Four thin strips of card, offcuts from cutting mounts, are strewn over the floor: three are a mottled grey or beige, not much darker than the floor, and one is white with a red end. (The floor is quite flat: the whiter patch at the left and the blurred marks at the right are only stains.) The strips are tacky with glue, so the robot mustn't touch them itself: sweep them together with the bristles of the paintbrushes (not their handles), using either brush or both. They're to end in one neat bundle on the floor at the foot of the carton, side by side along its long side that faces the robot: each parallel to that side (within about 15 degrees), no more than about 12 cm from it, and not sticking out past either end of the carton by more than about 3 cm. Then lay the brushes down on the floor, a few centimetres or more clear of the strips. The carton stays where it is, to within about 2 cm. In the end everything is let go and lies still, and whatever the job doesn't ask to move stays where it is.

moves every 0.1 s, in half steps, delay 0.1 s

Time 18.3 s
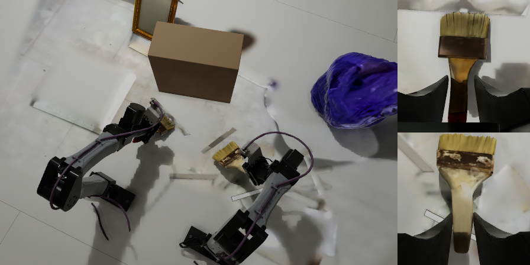C572 R545768300455580540572505569032 L449781344537582544572504431040

L554500525498454505490
L550502525498448505490
L547502529498444505490
L546502531498442505490
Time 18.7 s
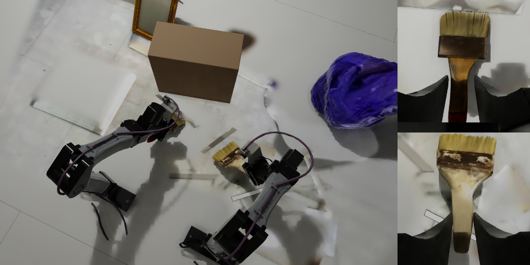C572 R545768300455580540572505569032 L461781346530583547582503443040

L543502535500442504490
L540504538502444504490
L537504540503446505490
L536504543503448505490
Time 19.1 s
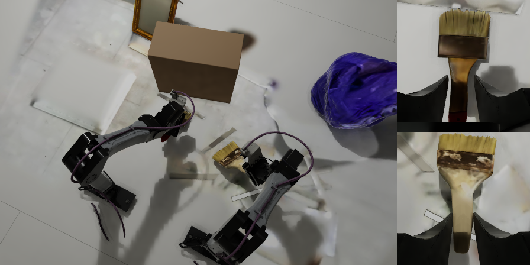C572 R545768300455580540572505569032 L471781350518585550593502463040

L534504548503452505490
L532504553504454505490
L522506551504460505490
L515506546504466505490
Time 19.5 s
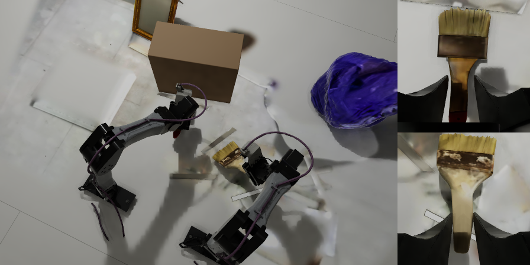C572 R545768300455580540572505569032 L480782356506586551599503483040

L500472513515478499490
L489438485525488493490
L454430482526488494490
L423430497523484498490
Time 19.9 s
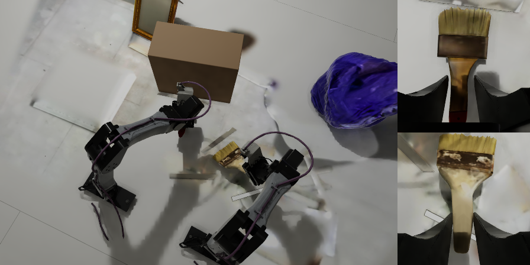C572 R545768300455580540572505569032 L482779356505583555600500491040

L413452512519482502490
L399486515514480507490
L391504512513480509490
L389508508513480509490
